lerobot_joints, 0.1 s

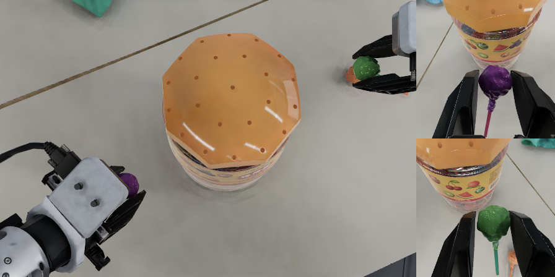R joints -47 -81 12 8 44 35 72, 315 -202 192, 38 70 -61, 89 -46 3, 27. L joints -65 69 -16 -20 -51 65 -50, 295 79 202, 32 -72 -61, -94 -33 -9, 27. Camera 151 51 824, 24 -11 -96, -40 -92 0
{"right_j1.pos": -46.7, "right_j2.pos": -81.0, "right_j3.pos": 12.2, "right_j4.pos": 8.2, "right_j5.pos": 44.4, "right_j6.pos": 34.9, "right_j7.pos": 72.3, "right_grip.pos": 33, "left_j1.pos": -65.3, "left_j2.pos": 68.7, "left_j3.pos": -16.3, "left_j4.pos": -20.2, "left_j5.pos": -51.5, "left_j6.pos": 65.1, "left_j7.pos": -50.2, "left_grip.pos": 33}

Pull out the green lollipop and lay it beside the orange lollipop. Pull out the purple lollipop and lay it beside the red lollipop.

{"right_j1.pos": -43.0, "right_j2.pos": -82.5, "right_j3.pos": 15.0, "right_j4.pos": 5.8, "right_j5.pos": 39.7, "right_j6.pos": 32.5, "right_j7.pos": 71.7, "right_grip.pos": 30, "left_j1.pos": -62.6, "left_j2.pos": 72.3, "left_j3.pos": -22.5, "left_j4.pos": -21.9, "left_j5.pos": -45.4, "left_j6.pos": 60.3, "left_j7.pos": -54.1, "left_grip.pos": 29}
